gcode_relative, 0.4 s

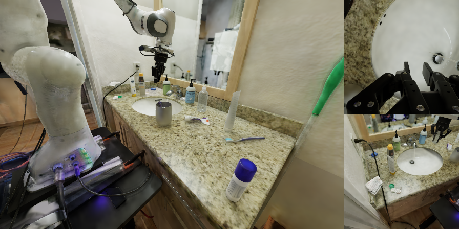R 481 85 185, -9 21 -97, 94 35 -1, 28. Camera -17 -508 327, 66 61 -44, 68 -73 2

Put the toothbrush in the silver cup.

G91 G1 X-3.0 Y-78.9 Z-14.6 A5.8 B1.3 C-24.5 S28.9
